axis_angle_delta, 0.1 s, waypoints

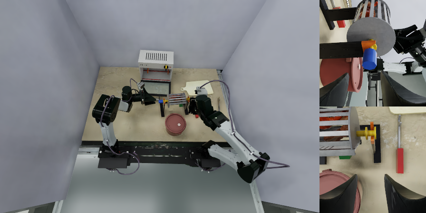R 258 -201 210, 80 11 -59, 10 -99 -6, 38. L 326 48 155, 16 -99 -4, -13 -6 99, 46. Camera -156 20 979, 47 -1 -88, 1 -100 2

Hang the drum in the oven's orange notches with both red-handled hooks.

right position: 0.4 -3.9 -5.3; rotation: -0.85 -0.50 -0.18 3.7; gripper: 4.3
left position: -0.2 3.3 -0.9; rotation: 0.83 -0.47 0.29 9.9; gripper: 4.6
